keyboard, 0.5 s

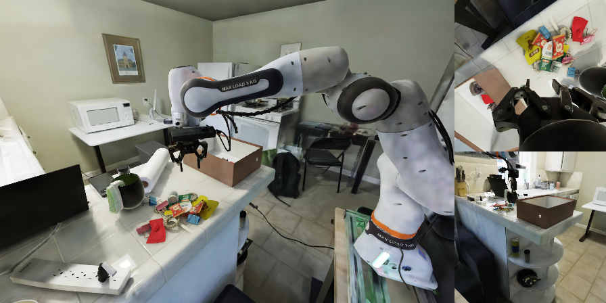R -133 342 592, 1 100 -1, -93 0 -37, 61. Camera 471, 1 42 91, 100 -2 0

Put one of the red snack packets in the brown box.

> a15 f15 s49 q1 x1
